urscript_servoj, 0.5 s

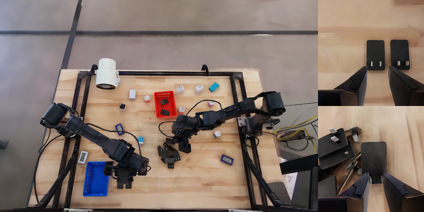R joints 2 100 45 0 -12 12, -45 -74 36, -21 57 -80, 96 -3 -27, 15. L joints -26 108 70 -42 22 61, -221 156 62, -41 1 -91, 0 100 1, 23. Camera -302 15 1041, 41 -1 -91, 0 -100 1
servoj([0.0375, 1.7375, 0.7792, -0.0013, -0.2009, 0.2095]) # right
rq_move(206) # right
servoj([-0.4554, 1.8843, 1.2282, -0.7367, 0.3803, 1.0705]) # left
rq_move(181) # left

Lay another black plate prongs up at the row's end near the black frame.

servoj([0.0276, 1.6213, 0.8189, -0.1542, -0.2104, 0.2008]) # right
rq_move(231) # right
servoj([-0.4509, 1.8739, 1.2453, -0.7637, 0.3808, 1.0750]) # left
rq_move(184) # left
